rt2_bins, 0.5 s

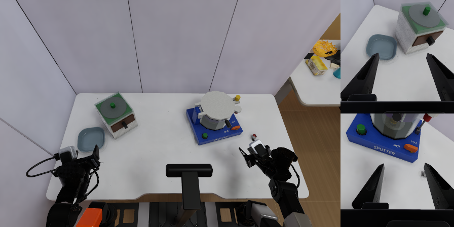R 245 -303 161, 84 25 -48, 43 -85 31, 63. L 196 351 236, 90 15 -41, 24 -95 19, 75. Camera -81 49 943, 53 -2 -85, -1 -100 2

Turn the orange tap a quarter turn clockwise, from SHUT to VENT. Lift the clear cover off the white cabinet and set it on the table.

0 181 121 107 120 151 158 117 183 121 148 122 157 147 81
